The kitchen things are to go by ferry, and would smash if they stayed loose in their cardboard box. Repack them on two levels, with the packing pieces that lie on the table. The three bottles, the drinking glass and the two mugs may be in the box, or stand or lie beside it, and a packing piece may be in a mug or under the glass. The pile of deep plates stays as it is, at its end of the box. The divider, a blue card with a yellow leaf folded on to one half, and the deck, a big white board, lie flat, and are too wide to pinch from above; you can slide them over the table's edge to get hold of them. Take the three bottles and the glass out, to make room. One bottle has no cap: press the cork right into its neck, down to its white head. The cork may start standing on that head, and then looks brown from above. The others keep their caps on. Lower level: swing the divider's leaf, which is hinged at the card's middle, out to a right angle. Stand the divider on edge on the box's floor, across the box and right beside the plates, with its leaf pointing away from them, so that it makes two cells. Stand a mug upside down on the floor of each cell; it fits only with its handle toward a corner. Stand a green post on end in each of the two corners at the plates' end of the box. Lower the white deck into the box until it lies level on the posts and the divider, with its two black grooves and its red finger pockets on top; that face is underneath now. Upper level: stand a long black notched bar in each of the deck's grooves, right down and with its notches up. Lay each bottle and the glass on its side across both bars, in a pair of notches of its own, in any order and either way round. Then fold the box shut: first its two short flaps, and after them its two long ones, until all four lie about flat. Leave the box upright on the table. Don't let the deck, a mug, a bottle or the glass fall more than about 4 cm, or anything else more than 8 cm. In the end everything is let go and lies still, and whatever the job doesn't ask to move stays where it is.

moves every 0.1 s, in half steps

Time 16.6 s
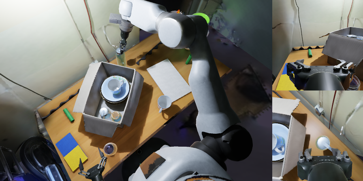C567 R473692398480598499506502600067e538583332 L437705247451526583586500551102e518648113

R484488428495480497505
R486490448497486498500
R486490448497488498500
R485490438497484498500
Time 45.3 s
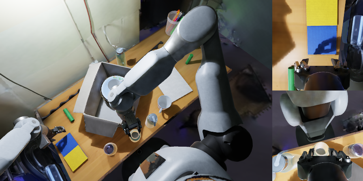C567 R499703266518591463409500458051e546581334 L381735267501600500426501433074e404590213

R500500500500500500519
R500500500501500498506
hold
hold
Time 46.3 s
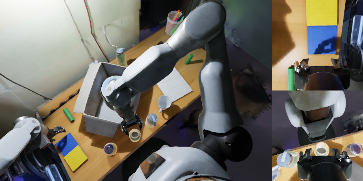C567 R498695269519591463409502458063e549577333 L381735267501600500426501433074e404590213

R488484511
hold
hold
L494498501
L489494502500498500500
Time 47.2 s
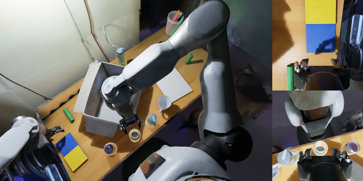C567 R497694270518591463409501458063e550576333 L379734267501600500426501433074e405589215

hold
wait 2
L504528498
L505558496
L510550492
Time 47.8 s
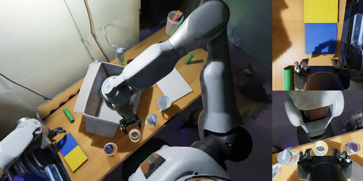C567 R497694270518591463409501458063e550576333 L380741266501600500426501432074e404592216

L524518477
L538500463e502472485
L556504443498504499500e502468478
L560506439498506499500
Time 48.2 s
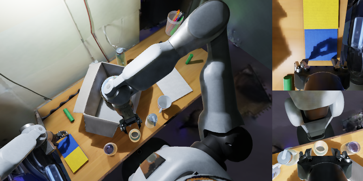C567 R497694270518591463409501458063e550576333 L385741260499600502426500433074e405589213

L563506436497506498500
L564506434496504495500
L564506437498504496500
L563506436497506498500
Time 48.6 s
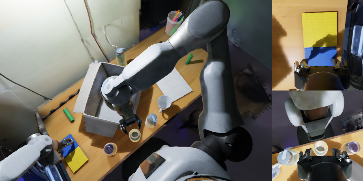C567 R497694270518591463409501458063e550576333 L395741250499600502424500436074e404585206

L564506434495506497500
L563506436498504496500
L561506434
L563506431
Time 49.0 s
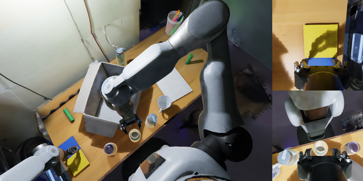C567 R497694270518591463409501458063e550576333 L404741239498600503422500437074e404583200

L564508429495502497500
L559508433496502495500
L548506447494500494500e493506470
L535506461494500494500e494508480
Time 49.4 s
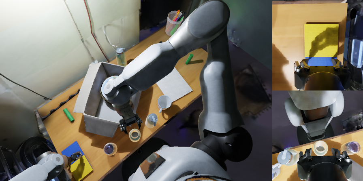C567 R497694270518591463409501458063e550576333 L410741233498600503422500438075e404582197

L500500500500500500500
L500500500500500500500
L494502506
hold
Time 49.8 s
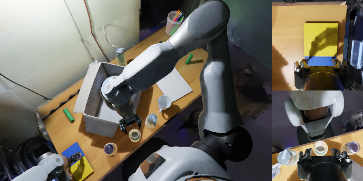C567 R497694270518591463409501458063e550576333 L409741232498600503422500438074e403582195

hold
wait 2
L504500498
L505498496498500496500
L505498496
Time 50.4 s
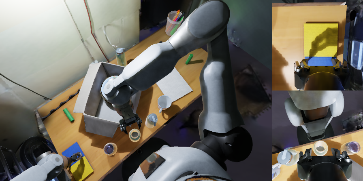C567 R497694270518591463409501458063e550576333 L410741232499600502422501438074e403582195

L502498497497500498500
L511498486
L517498480
L523498472
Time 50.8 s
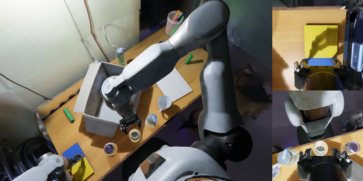C567 R497694270518591463409501458063e550576333 L412741230500600501422501438074e403582194

L523500472
L523500472
L523500472
L523500472
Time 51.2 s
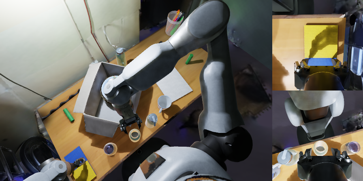C567 R497694270518591463409501458063e550576333 L416741225500600501422501438074e403581192

L523500472
L523498472
L523498472
L524500473
